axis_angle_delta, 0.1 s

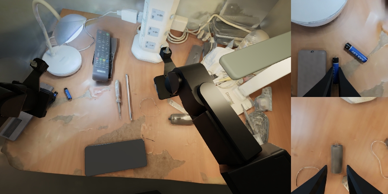R 607 -178 36, 30 7 -95, 20 -98 0, 34. L 607 179 13, 38 -21 -90, -46 -89 1, 9. Camera 399 -29 480, 38 -17 -91, -13 -98 13

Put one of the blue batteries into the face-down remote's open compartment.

right position: 0.0 0.0 0.1; rotation: 0.06 0.04 1.00 0.5; gripper: 4.6
left position: 0.4 -0.2 0.3; rotation: -1.00 -0.01 -0.08 0.4; gripper: 0.0
